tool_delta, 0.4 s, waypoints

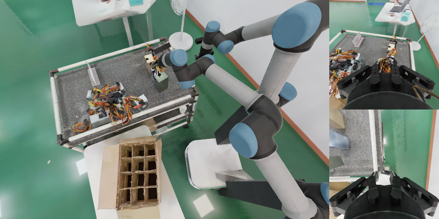R 271 883 785, 1 100 0, 94 -1 34, 43. L -39 758 675, -38 74 56, 83 0 56, 30. Camera 1159, 0 91 42, 100 0 0

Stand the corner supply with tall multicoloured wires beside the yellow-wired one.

R503501499500500500499 L440504575500499500470
